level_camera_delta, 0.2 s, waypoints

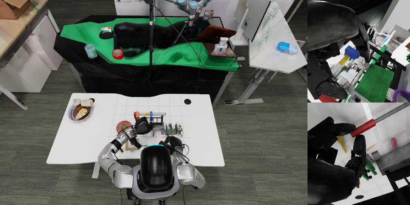R 72 1080 390, -52 85 0, 1 1 100, 13, tips -8 77 126, 2 98 123, -44 50 62. L -63 971 504, 3 64 77, -100 1 4, 67, tips -18 -46 127, -20 -126 126, -52 -47 58. Camera 1138, -1 82 57, 100 1 0

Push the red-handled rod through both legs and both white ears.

R502498502501500498487i500500500 L500500500501501500456t500500500i500500500
